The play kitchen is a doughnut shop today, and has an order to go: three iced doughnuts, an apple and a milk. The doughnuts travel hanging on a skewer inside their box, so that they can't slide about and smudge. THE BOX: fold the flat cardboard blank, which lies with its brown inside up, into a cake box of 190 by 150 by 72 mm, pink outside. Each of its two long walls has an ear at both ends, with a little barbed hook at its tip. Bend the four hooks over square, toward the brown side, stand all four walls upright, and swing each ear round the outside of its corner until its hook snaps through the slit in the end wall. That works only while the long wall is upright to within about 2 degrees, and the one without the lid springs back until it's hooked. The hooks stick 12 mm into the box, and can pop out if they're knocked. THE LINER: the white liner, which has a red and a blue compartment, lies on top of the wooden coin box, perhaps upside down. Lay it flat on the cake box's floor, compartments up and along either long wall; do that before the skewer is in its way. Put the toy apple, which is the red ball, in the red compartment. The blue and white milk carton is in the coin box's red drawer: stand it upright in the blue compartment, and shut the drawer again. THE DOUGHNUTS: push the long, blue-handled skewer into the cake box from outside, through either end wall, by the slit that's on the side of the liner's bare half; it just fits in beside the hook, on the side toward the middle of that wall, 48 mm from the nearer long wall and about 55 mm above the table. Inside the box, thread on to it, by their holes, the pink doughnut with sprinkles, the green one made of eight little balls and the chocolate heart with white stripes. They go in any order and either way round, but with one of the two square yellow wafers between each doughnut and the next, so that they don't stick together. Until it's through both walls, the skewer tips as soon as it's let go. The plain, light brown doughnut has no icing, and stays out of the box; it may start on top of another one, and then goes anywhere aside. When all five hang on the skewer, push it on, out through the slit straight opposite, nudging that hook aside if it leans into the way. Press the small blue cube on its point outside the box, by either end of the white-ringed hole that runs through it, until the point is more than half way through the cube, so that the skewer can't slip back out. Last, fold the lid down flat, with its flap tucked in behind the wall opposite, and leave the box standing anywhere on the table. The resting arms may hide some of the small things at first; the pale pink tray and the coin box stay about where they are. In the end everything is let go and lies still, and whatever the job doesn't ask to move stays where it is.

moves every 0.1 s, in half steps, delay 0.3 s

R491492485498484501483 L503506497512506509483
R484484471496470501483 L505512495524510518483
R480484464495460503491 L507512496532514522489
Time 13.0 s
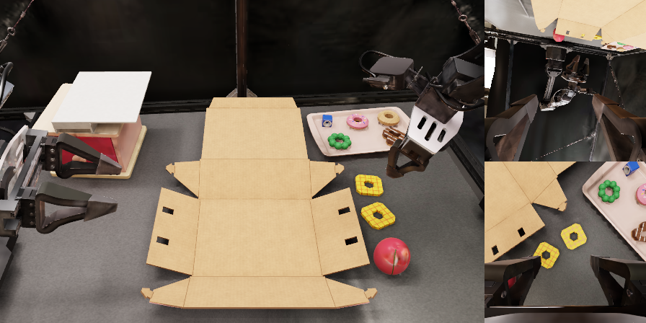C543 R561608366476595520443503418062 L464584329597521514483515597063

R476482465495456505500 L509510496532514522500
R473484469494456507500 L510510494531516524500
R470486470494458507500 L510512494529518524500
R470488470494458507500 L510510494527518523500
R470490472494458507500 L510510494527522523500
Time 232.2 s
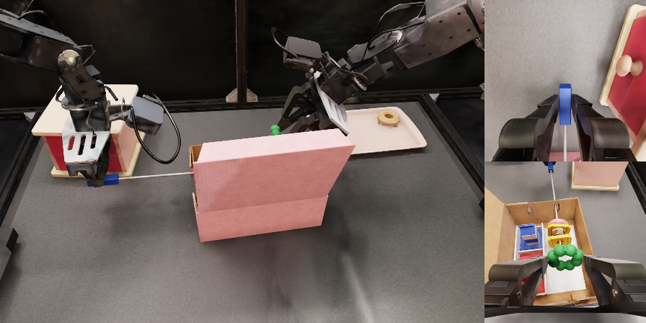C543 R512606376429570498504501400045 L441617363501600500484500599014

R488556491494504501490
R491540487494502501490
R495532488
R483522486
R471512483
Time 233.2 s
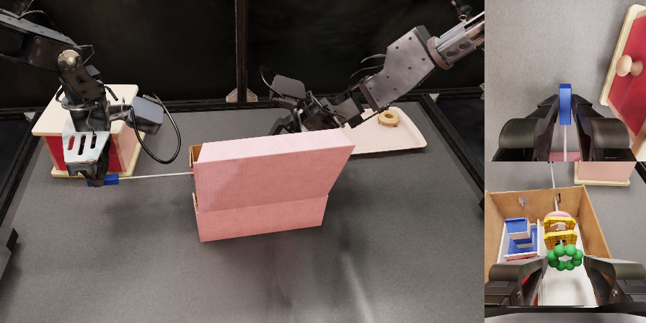C543 R506619375425566498503500400045 L441617363501600500484500599014

R476494490 L546500507
R483492492 L538500505
R485492492 L526500504
R485492492 L522498503
R485492492 L520498503
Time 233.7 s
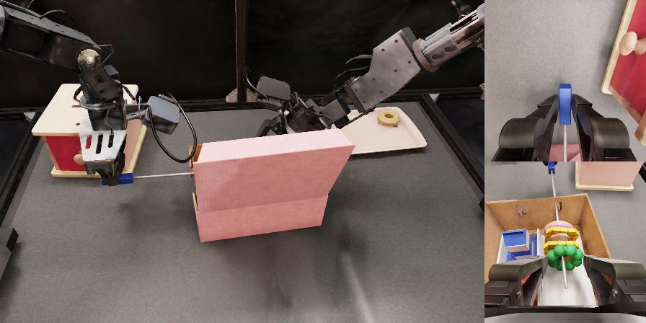C543 R501620374425566498503500400045 L447618364500600500485500599014

R489496493 L520498503
R493496494 L520498503
R497496497 L519498505
L518498502
L518498502
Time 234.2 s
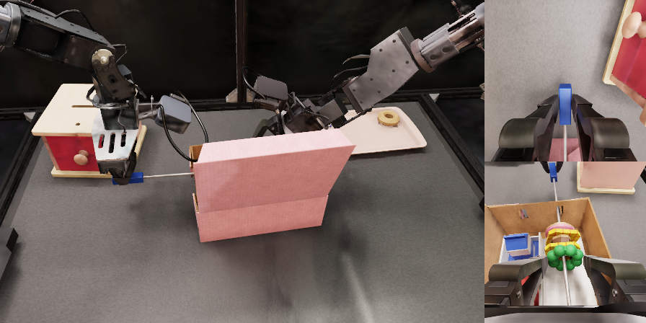C543 R500619374425566497504500400045 L451618365500600500485500599014

L514498501
L512498503
L508496502
L506498501
L506498501
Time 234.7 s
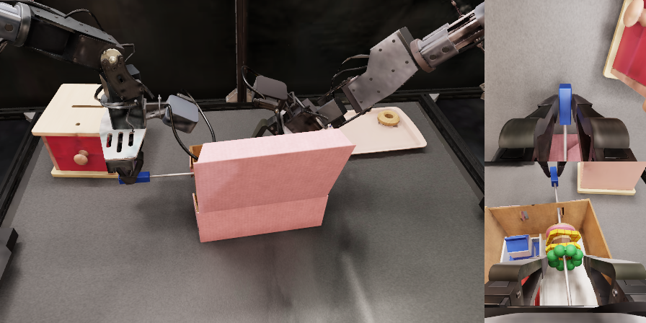C543 R499619373424565497504500400045 L454618365500600500485500599014

L506498501
L504498499
L504498499
hold
hold
hold
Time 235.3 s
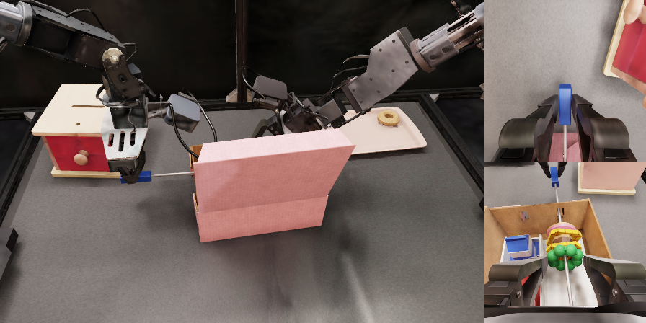C543 R499619373424565497504500400045 L454618365501600500485500599014

hold
R500500500500500500514
R500502500500500500507
R500504500498500500505
hold
R508474502
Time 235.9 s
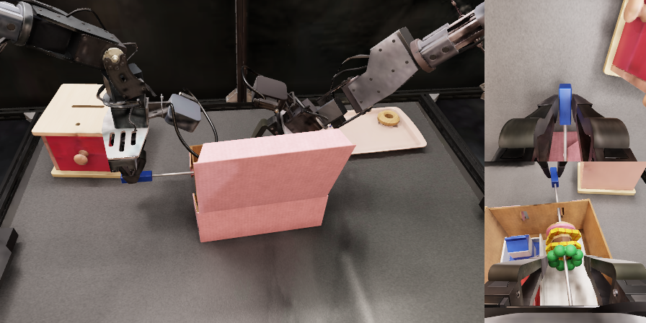C543 R499619373424565497504500400049 L455618365501600500485500599014

R516444504
R524422512500502500500
R532424520500506500500
R538448530491514494500
R545474536480520489500
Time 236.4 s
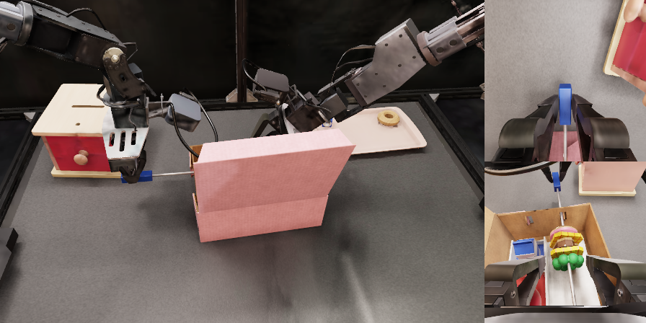C543 R500614372425566495503497400051 L455617365501600500485500599014

R546496540475524484500
R543500542476526482500
R539500541478528480500
R537498542480530481500
R535498544482530481500
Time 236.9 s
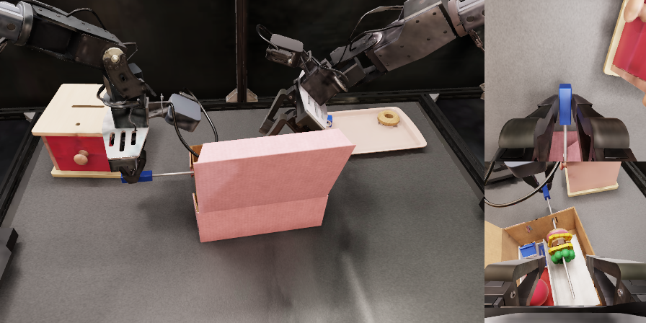C543 R507606376429570495489482402051 L455617365501600500485500599014

R535498544486532480500
R534496545488534481500
R533496543491534479500
R533498543493536480500
R532496545497536481500
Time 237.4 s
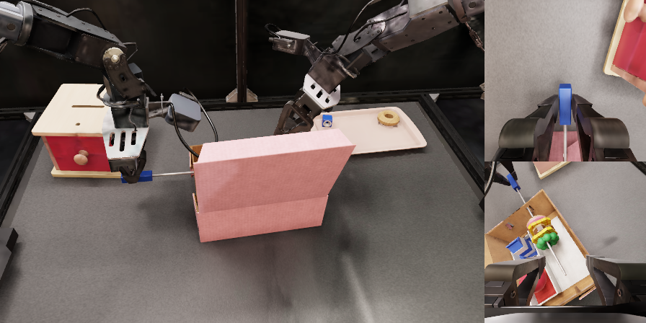C543 R515608382440580496462468413051 L455617365501600500485500599014

R532498545499538479500
R531498543501538480500
R530498545505538481500
R529500540509538482500
R526502535510538484500
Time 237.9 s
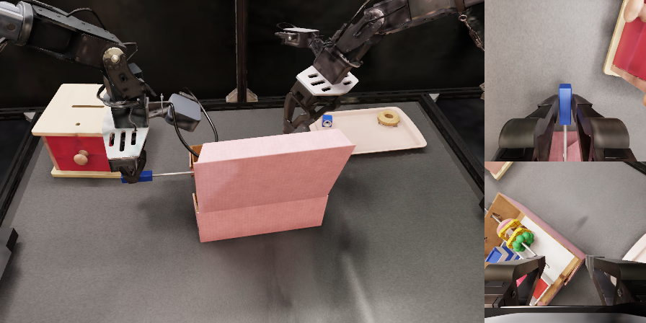C543 R523609388456590504434470431051 L455617365501600500485500599014

R525504533512536484500
R525506531514536485500
R525506533516536485500
R525510531518536486500
R523508530519534488500
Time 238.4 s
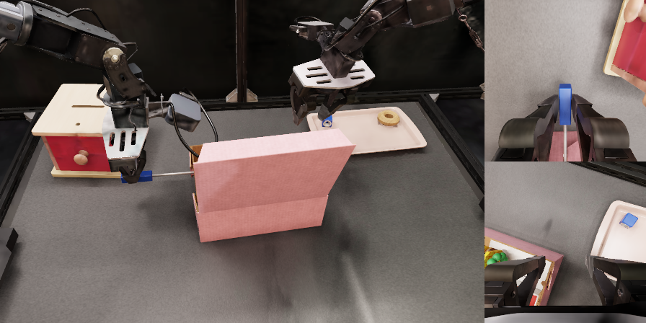C543 R530610395472594519412483456051 L455617365501600500485500599014

R523510530521534489500
R523508530525534490500
R523508530527532492500
R522508528528528495500
R516508520520518495500
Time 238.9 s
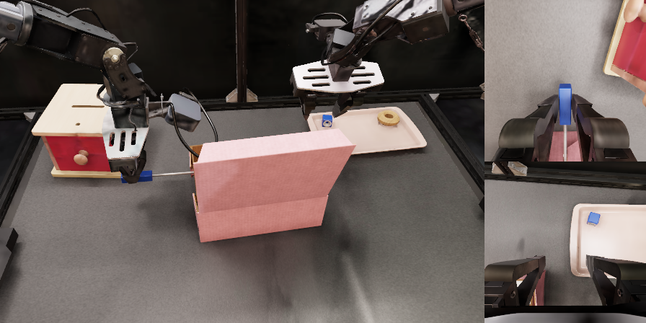C543 R536611401489592537401495485051 L455617365501600500484500599014

R517512514514510493500
R518514513512508495500
R519516513509508496500
R518516511507506496500
R516516510507506496500
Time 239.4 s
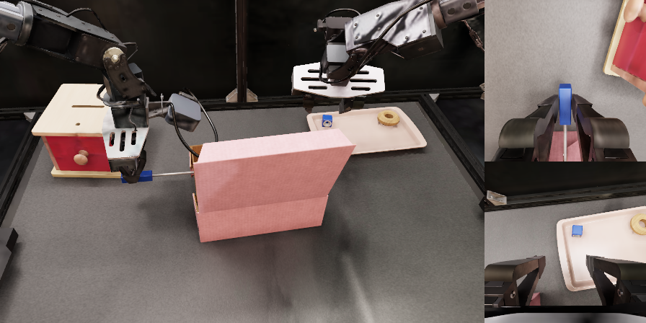C543 R539611405499586551400497503051 L455617365501600500484500599014

R518518511508508494500
R517516508508506494500
R515514506505504495500
R512512503
R508510502
